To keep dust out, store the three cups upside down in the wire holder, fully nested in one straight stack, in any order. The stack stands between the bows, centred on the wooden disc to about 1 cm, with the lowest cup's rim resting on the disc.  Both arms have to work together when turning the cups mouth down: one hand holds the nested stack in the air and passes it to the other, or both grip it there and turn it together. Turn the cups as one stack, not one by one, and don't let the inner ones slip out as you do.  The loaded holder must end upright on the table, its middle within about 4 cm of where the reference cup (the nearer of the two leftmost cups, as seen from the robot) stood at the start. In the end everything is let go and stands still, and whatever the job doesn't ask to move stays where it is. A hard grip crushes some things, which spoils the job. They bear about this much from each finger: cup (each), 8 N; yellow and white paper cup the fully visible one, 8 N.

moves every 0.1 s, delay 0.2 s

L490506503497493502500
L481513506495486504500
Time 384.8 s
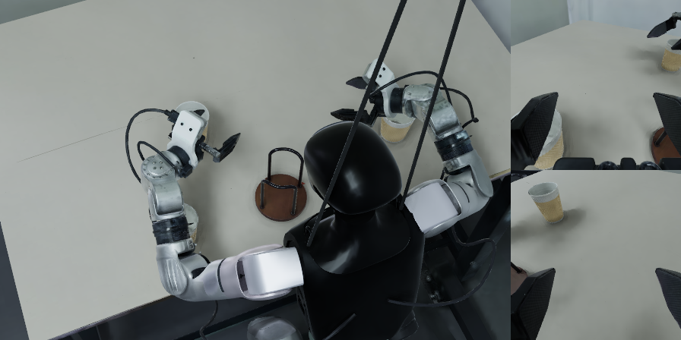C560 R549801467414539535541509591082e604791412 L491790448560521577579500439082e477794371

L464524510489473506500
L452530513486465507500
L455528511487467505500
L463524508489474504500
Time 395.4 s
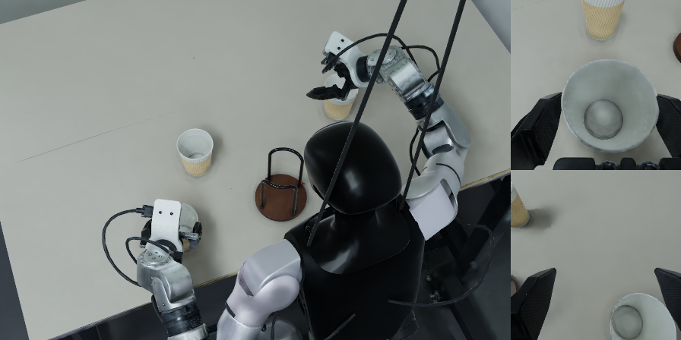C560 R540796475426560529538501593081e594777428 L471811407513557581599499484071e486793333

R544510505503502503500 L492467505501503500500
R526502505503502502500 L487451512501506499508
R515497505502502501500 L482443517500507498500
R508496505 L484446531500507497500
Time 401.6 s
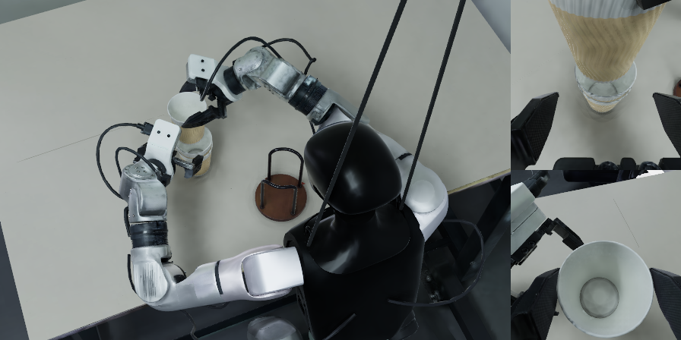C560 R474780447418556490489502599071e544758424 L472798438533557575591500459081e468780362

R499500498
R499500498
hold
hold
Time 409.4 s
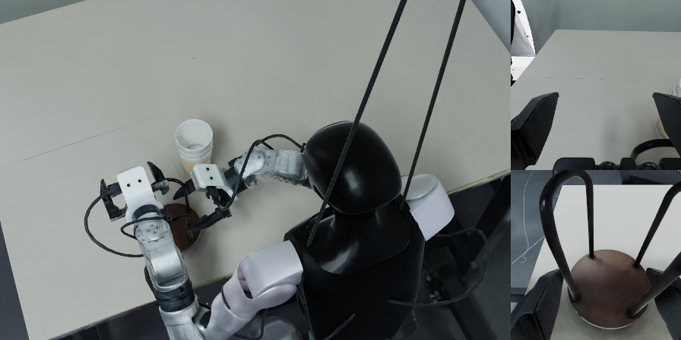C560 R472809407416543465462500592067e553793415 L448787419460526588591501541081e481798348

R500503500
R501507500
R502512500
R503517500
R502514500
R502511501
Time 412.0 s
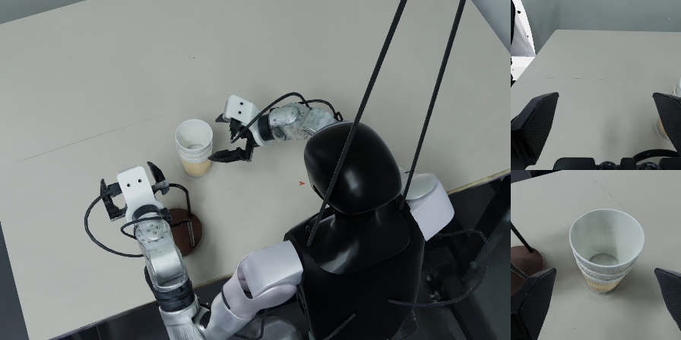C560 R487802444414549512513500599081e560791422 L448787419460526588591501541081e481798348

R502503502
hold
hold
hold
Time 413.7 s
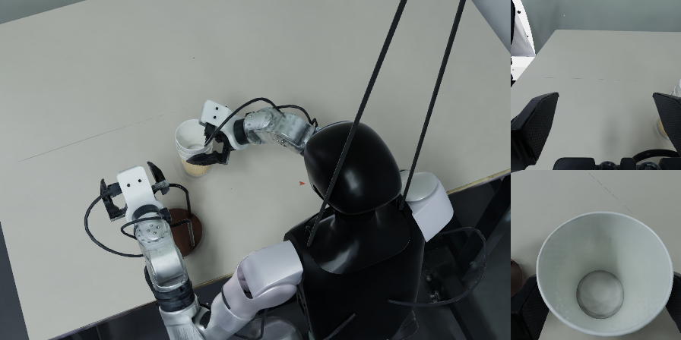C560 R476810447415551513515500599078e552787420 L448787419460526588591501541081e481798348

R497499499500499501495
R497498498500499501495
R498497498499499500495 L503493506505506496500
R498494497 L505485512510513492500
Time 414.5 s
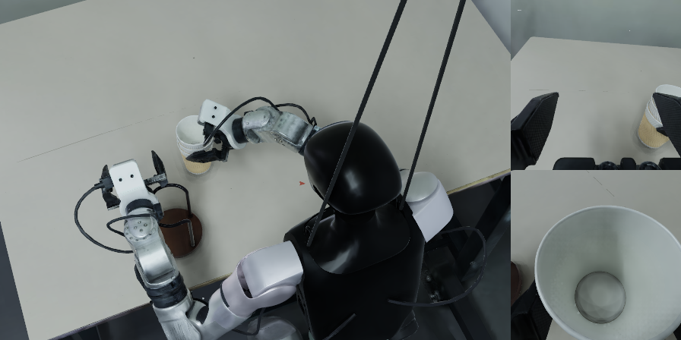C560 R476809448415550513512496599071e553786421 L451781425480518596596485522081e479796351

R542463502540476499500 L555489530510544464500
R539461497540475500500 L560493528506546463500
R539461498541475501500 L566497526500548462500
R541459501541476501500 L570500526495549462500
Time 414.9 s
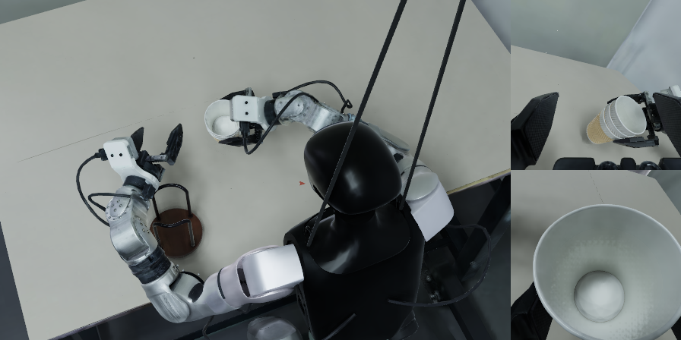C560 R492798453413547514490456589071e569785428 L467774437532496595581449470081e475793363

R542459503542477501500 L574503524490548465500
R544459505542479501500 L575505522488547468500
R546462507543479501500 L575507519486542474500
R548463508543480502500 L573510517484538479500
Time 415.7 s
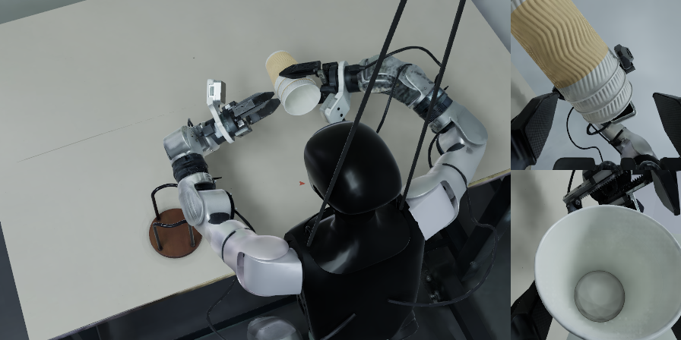C560 R524774459408537511462408496071e599772427 L521774451586461531477414455081e487782397

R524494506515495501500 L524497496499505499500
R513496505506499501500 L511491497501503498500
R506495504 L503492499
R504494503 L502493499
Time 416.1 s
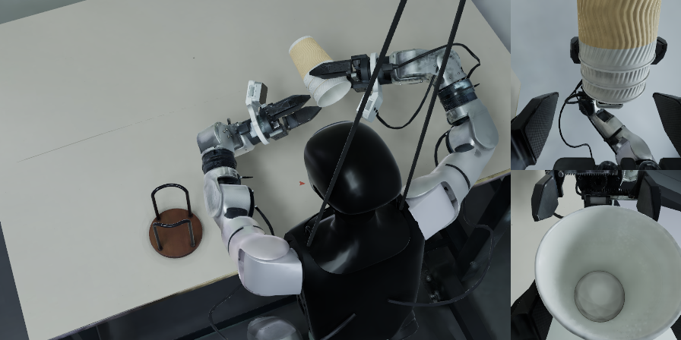C560 R535771460407535509464414463071e602770425 L535778451588460524469412464081e495784401

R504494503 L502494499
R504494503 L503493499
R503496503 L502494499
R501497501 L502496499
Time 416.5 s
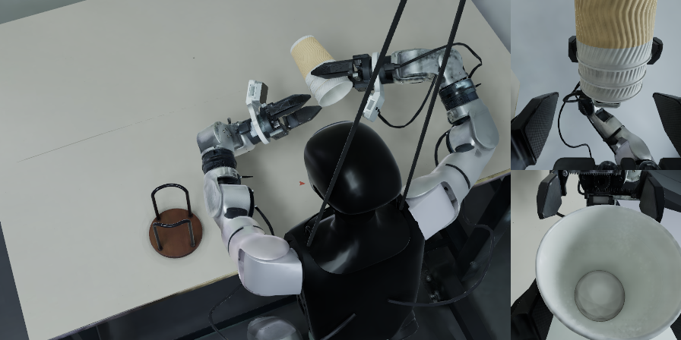C560 R535771461407535510464414462071e602770425 L535777451588459524469412464081e495784401

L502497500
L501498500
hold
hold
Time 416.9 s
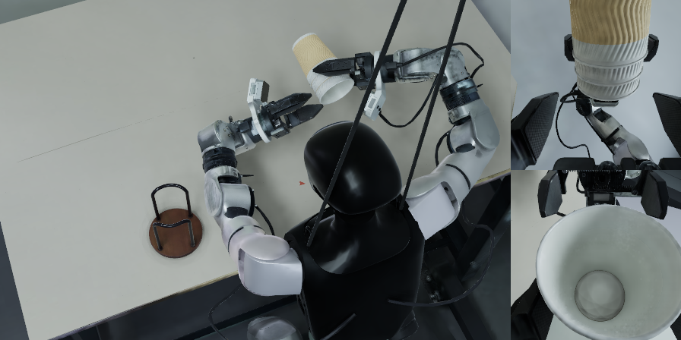C560 R536770461406533510465414463071e602770425 L535776451588458522468413463081e495784401

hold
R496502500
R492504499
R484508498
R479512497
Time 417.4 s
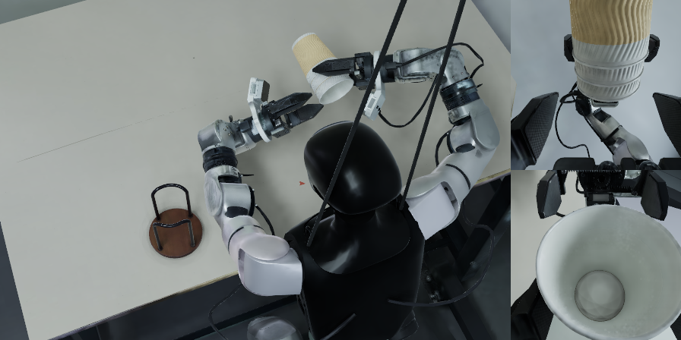C560 R535770461406533510466414463071e602770425 L536776451588458522468413463081e495783401

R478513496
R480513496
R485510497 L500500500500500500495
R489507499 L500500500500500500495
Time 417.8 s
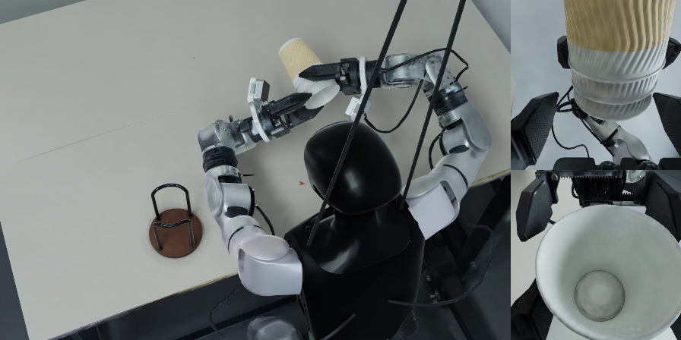C560 R529773460406532510466413463071e600773426 L535776451588458522468413463081e495783401

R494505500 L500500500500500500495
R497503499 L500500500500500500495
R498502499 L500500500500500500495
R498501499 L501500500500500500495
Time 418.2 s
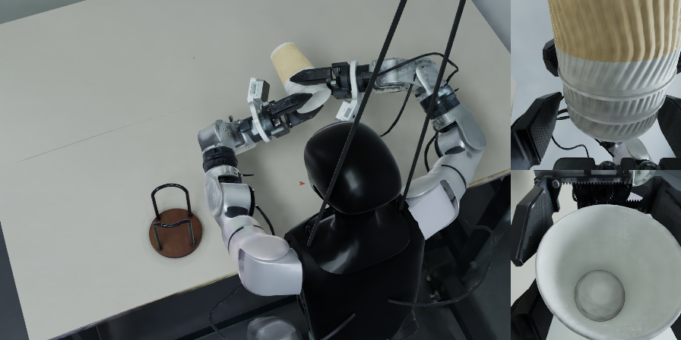C560 R526775459406533511466413464071e598775427 L535776451588458522468413463075e495783401

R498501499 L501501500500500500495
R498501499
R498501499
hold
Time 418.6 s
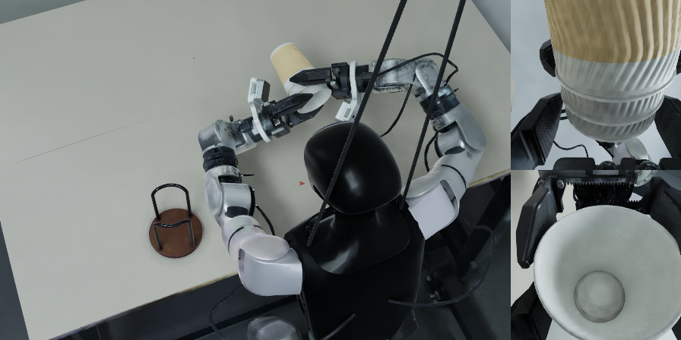C560 R526775459406533511465414464071e598775427 L536775451588458522467413464071e495783401

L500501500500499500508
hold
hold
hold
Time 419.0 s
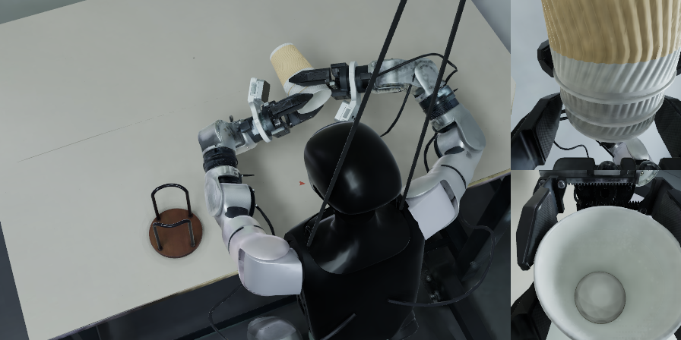C560 R525775459406534511465414463071e598775427 L536776451588458522468413463071e495784401

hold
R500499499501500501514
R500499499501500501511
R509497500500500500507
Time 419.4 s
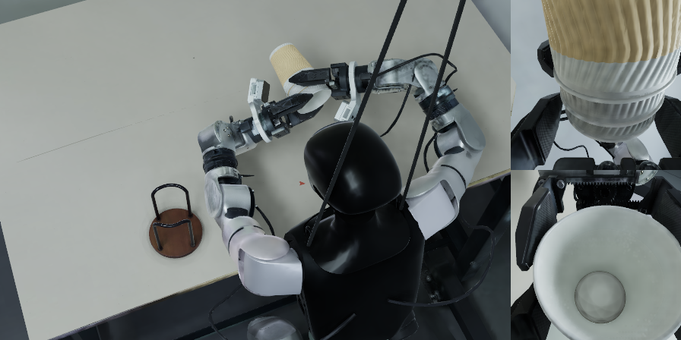C560 R525775459406533511465414463073e598775427 L536776451588458523468413463071e495784401

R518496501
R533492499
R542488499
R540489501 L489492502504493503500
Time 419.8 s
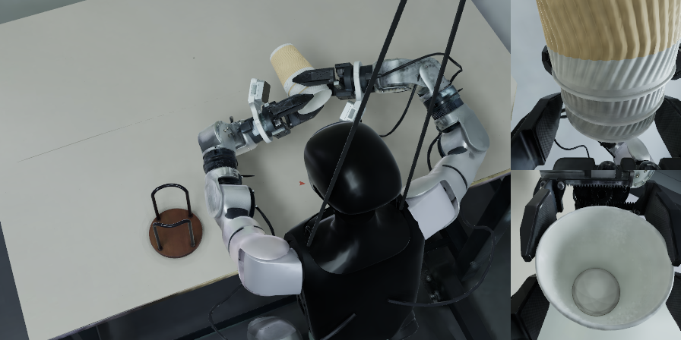C560 R529774458406533510465414462081e600774426 L536776451588458523468413463071e495784401

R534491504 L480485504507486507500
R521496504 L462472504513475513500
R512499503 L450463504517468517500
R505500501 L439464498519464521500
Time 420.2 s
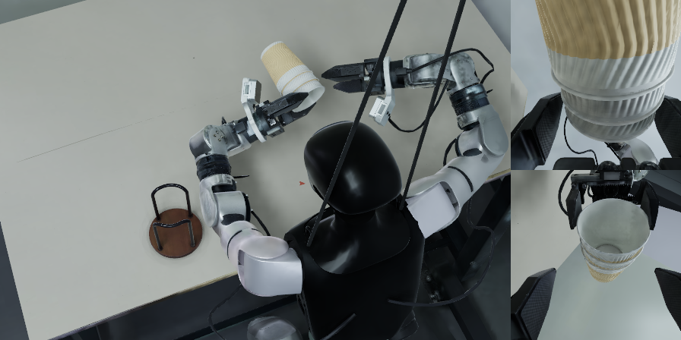C560 R541771459406533510466414462081e606770422 L531774452587463531478412457071e492787398

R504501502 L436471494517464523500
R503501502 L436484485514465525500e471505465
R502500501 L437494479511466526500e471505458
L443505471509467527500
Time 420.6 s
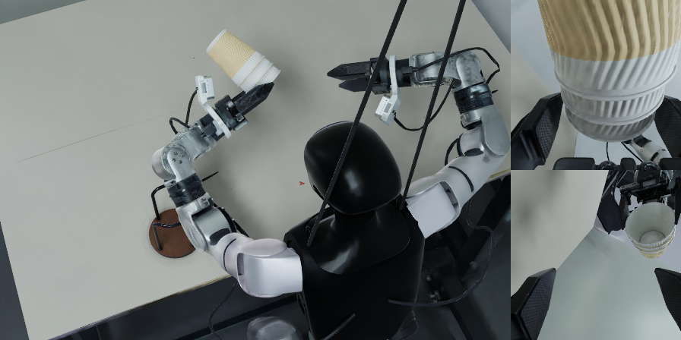C560 R543770459406533510466414463081e606769422 L510765451576476560523423440071e485792389

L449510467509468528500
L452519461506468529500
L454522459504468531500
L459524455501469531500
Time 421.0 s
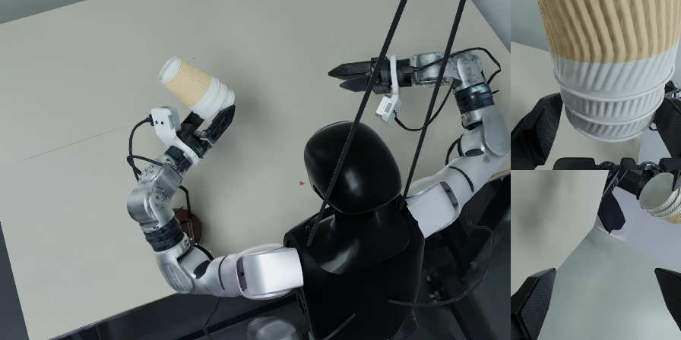C560 R543771459406533510466414463081e606769422 L489769441553491585567443453071e478795371

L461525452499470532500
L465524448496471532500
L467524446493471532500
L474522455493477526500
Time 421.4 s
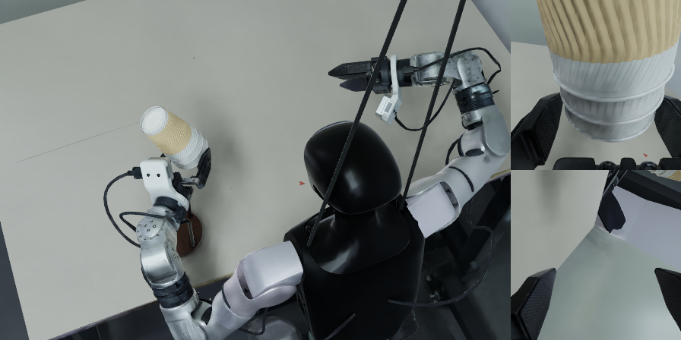C560 R543771459406533510466414463081e606769422 L476781424521506598594470482071e484800348

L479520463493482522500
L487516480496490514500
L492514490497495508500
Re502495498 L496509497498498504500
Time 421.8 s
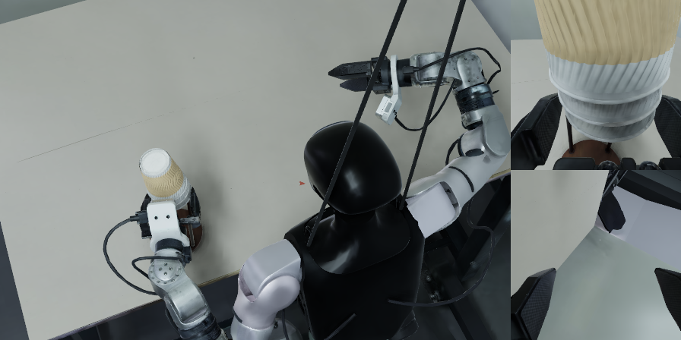C560 R543771459406533510466414463081e607769422 L469789409493515599600495507071e496800333

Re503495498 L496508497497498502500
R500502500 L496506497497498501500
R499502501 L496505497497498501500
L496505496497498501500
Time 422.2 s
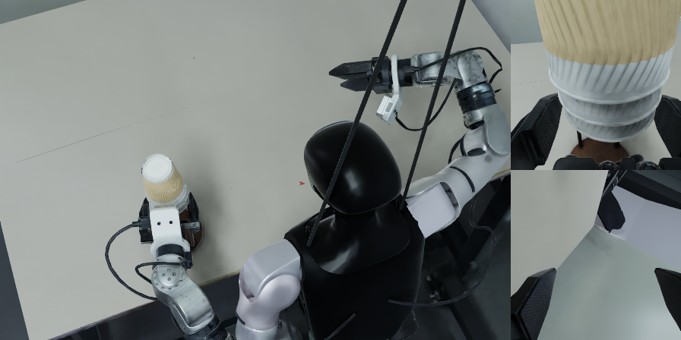C560 R543770459406533510466414463081e607768421 L468790409491514599600500509071e499801332

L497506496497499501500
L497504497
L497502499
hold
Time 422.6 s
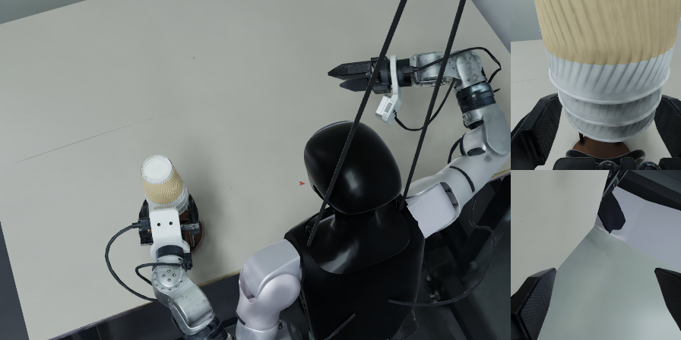C560 R543770459406533510466414463081e607768422 L467791408490516598600500510071e499800331

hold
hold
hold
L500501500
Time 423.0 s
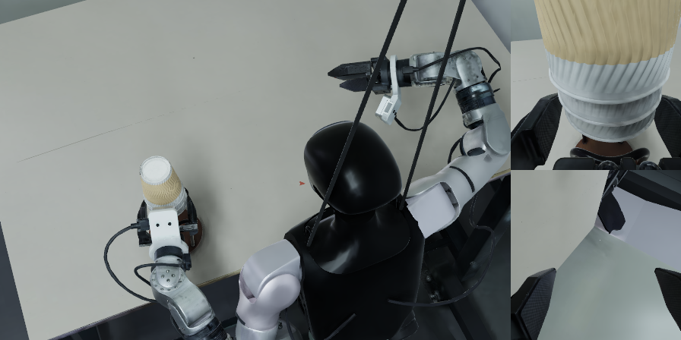C560 R543771459406533510466414463081e607768422 L467791408490516598599501510071e499800331

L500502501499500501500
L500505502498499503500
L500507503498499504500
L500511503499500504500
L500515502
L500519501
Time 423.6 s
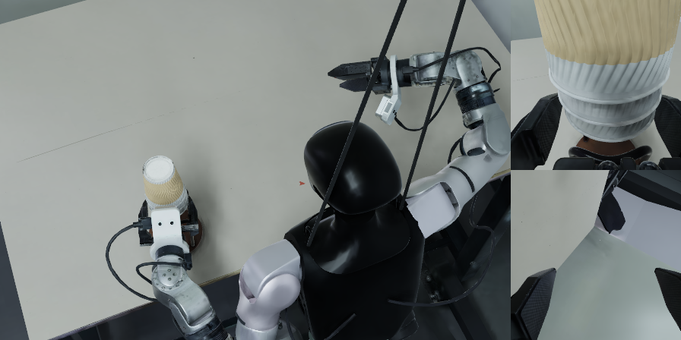C560 R543771459406533510466414463081e607768422 L467793409489518598599505510071e499800331

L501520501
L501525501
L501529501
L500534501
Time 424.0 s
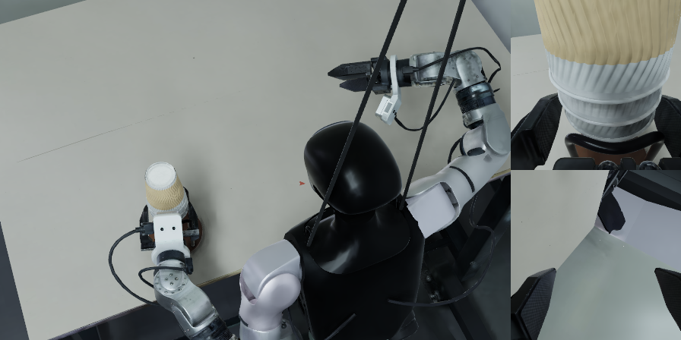C560 R543771459406533510466414463081e607768422 L467800409489518598599506510071e503802332

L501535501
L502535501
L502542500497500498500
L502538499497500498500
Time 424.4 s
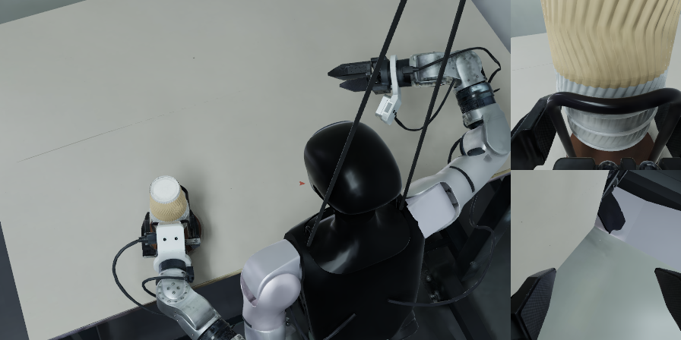C560 R543771459406533510466414463081e607768422 L466809409488514598599508511072e507804334

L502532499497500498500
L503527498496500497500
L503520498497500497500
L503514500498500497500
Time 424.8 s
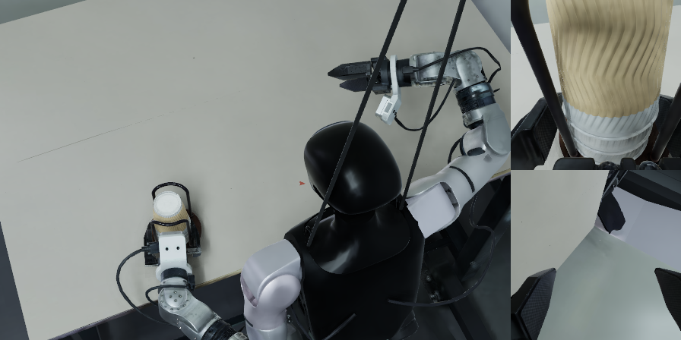C560 R543771459406533510466414463081e607768422 L466819409488515598599509511072e508805336

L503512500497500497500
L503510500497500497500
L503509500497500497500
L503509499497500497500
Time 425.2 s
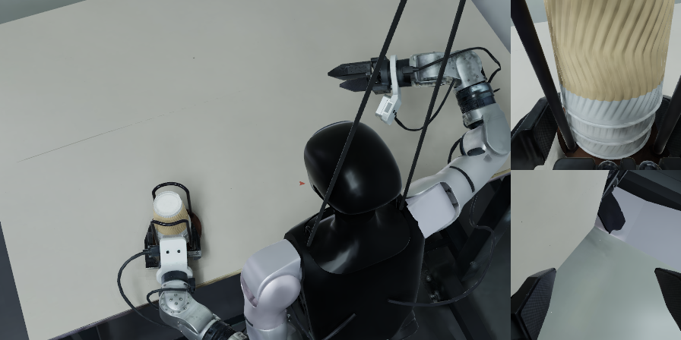C560 R543771459406533510466414463081e607768422 L466821409488514598599509511072e508806337

L503509499497500497500
L503509500497500496500
L503509500497500496500
L503509500497500497500
L503509499497500497500
L503509499497500497500
L503509500497500496500
L503509500497500496500
L503509499497500497514
L503509499497500497511
L502501500501500499507
L502499501
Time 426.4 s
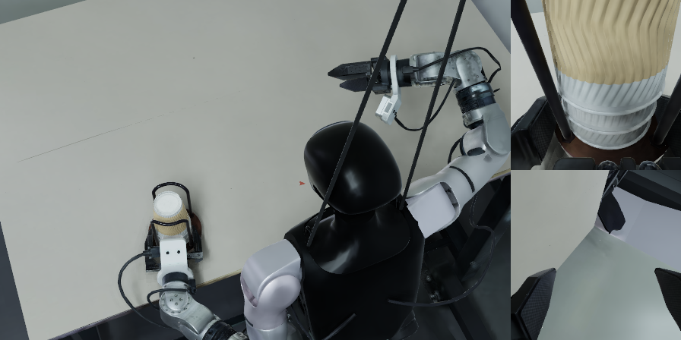C560 R543771459406533510466414463081e607768422 L466824409488519598599507511078e508806337

L502498498
L501497494
L502493484
L502489475
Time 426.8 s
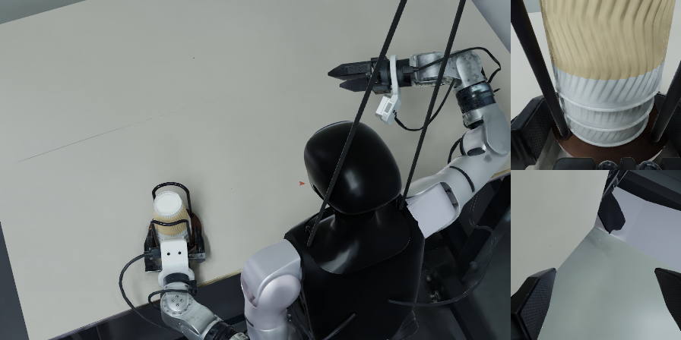C560 R543771459406533510466414463081e607768422 L467824408489519598599507510081e509805336

L502482467
L503477464
L502477469
L501479475
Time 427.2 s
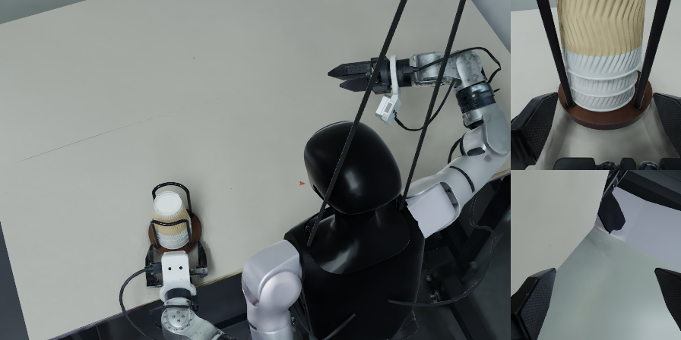C560 R543771459406533510466414463081e607768422 L469822399489520597599505510081e512802331

L499486487
L498492494
L498496498
L498497498
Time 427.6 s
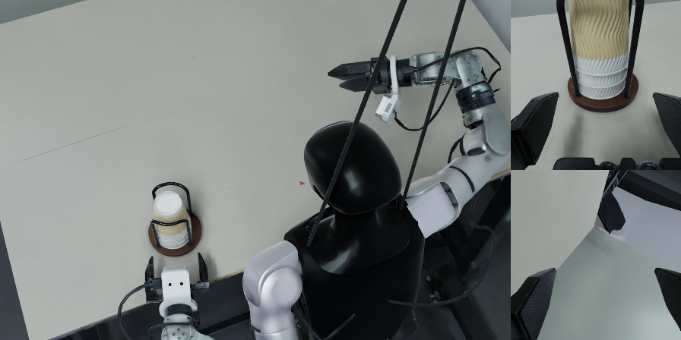C560 R543771459406533510466414463081e607768422 L470817391489519598599506510081e515798326

L498497498
L498499498
hold
hold
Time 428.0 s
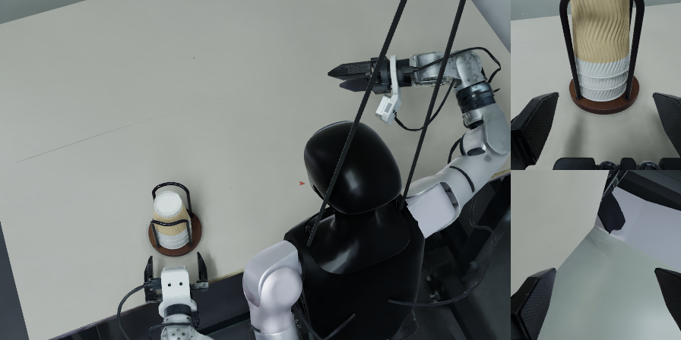C560 R543771459406533510466414463081e607768422 L469816391489518598599506510081e515798326

hold
hold
hold
hold
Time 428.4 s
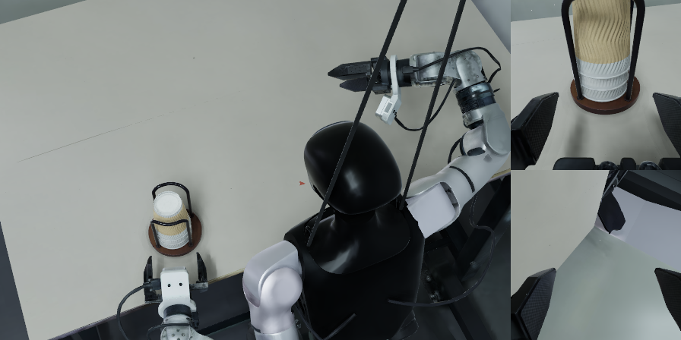C560 R543771459406533510466414463081e607768422 L469816391489517598599506510081e515798326

hold
hold
hold
hold
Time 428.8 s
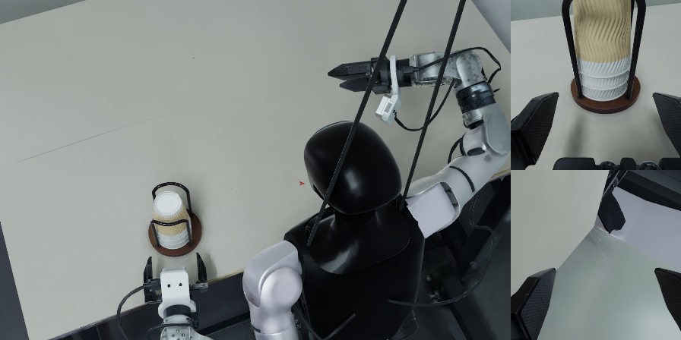C560 R543771459406533510466414463081e607768422 L469816391488517598599506511081e515798326

hold
hold
hold
hold
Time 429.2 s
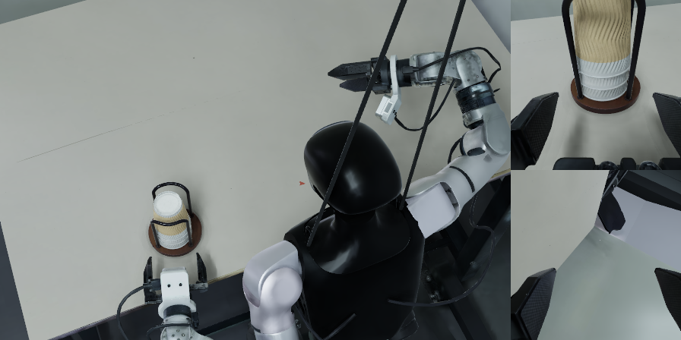C560 R543771459406533510466414463081e607768422 L469816391488517598599506511081e515798326

hold
hold
hold
hold
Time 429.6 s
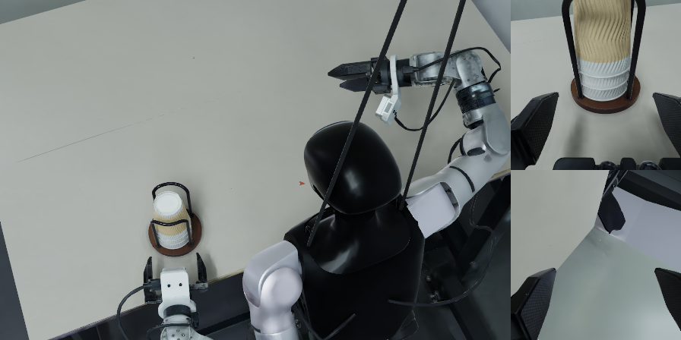C560 R543771459406533510466414463081e607768422 L469816391488517598599506511081e515798326

done
